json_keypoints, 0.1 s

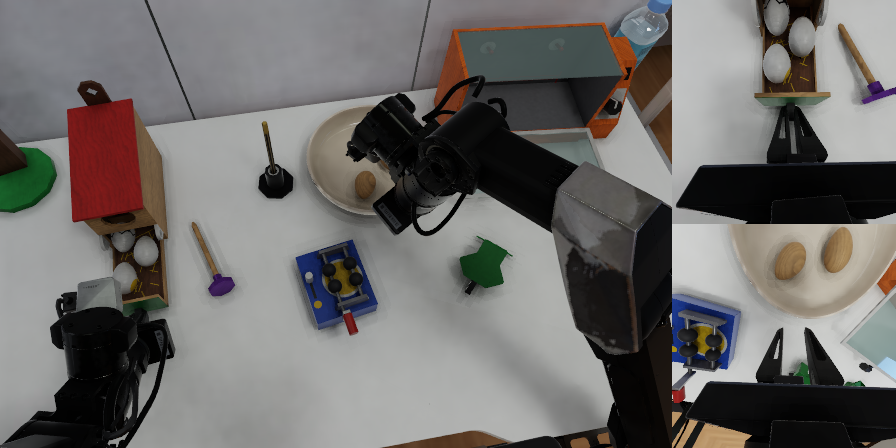R 391 -106 75, 32 -1 -95, 47 -87 16, 29. L 308 286 23, 72 3 -69, 5 -100 0, 10. Camera 82 49 673, 44 -8 -89, -18 -98 0
{"right": {"points": [352.7, -105.0, 188.4, 379.0, -84.5, 70.6, 402.0, -127.3, 78.6]}, "left": {"points": [221.3, 281.6, 105.4, 308.9, 270.7, 22.7, 307.6, 300.8, 22.8]}}

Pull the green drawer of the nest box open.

{"right": {"points": [328.4, -104.6, 186.8, 350.0, -98.4, 66.5, 382.1, -131.9, 80.3]}, "left": {"points": [189.1, 279.9, 105.1, 275.8, 272.6, 21.5, 274.7, 296.0, 21.7]}}
